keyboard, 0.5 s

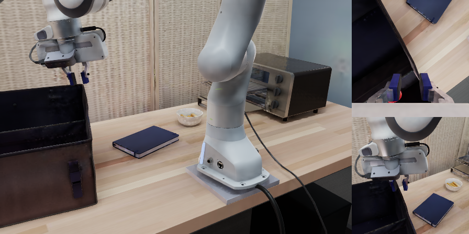R -283 254 956, 14 99 -4, 98 -15 -16, 27. Camera 549, 0 36 93, 100 0 0

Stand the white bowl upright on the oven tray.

> d73 f4 w105 e11 l1
